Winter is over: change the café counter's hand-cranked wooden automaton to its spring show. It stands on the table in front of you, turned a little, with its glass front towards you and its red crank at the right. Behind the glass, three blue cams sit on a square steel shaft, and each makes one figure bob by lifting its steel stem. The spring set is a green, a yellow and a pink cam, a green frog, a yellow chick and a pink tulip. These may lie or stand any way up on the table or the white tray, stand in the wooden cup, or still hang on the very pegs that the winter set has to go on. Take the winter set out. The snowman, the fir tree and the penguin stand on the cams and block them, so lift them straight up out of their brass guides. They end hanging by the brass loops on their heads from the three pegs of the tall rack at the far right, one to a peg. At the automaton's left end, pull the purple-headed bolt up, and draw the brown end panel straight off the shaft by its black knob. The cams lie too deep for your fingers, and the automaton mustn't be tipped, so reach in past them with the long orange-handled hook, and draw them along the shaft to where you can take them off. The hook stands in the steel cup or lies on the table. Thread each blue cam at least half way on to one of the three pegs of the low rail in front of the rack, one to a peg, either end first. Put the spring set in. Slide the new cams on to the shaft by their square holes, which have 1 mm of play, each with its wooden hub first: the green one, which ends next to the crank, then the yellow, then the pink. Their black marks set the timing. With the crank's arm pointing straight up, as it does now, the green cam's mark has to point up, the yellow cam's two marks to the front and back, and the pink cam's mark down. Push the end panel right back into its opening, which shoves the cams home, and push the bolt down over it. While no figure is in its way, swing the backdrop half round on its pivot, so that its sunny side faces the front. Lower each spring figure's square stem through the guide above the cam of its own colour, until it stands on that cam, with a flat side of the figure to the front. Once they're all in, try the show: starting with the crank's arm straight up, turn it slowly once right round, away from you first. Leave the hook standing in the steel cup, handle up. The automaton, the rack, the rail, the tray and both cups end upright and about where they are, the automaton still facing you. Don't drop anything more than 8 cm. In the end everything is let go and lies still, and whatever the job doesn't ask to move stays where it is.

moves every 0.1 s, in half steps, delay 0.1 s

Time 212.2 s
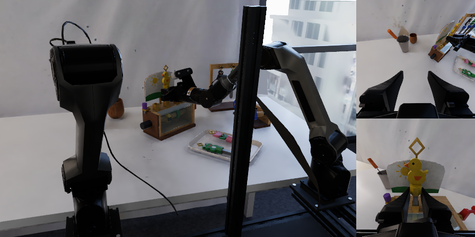C523 R483589528431511572572500569024 L435572463500564577600497503060

R501506494
R501508494
R501508494
R501510494
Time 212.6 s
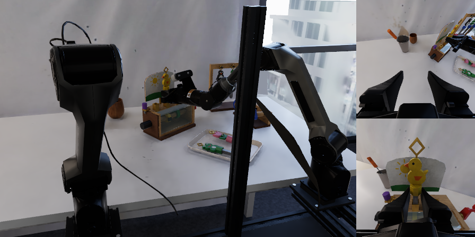C523 R483590528431511572572500569024 L435572463500564577600497503060

R499512494
R499510494
R499512494
R501512494
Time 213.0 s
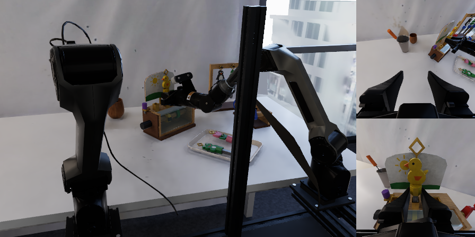C523 R483593528431511572572500569024 L435572463500564577600497503060

R501508494
R501510496
R499512496
R499510496
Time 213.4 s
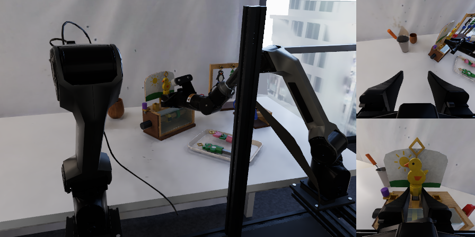C523 R483595528431511572572500569024 L435572463500564577600497503060

R499510496
R499508496
R499506496
R499502496
